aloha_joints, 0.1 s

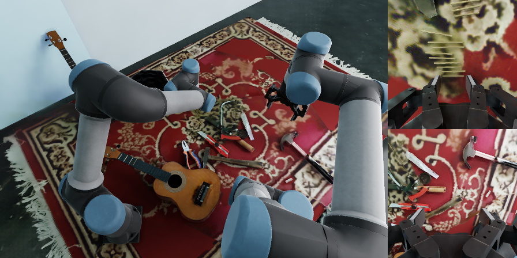R joints -204 -116 116 -88 -91 17, 324 -310 317, -4 -1 -100, -65 -76 3, 85. L joints -218 -54 95 -132 -89 113, 599 22 24, 2 1 -100, -48 88 0, 40. Camera -144 8 968, 53 0 -85, -2 -100 -2
[-3.800, -0.938, 1.654, -2.299, -1.549, 1.979, 0.47, -3.554, -2.028, 2.025, -1.538, -1.590, 0.297, 1.00]

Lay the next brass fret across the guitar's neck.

[-3.800, -0.935, 1.655, -2.298, -1.549, 1.987, 0.47, -3.554, -2.028, 2.025, -1.538, -1.590, 0.297, 1.00]
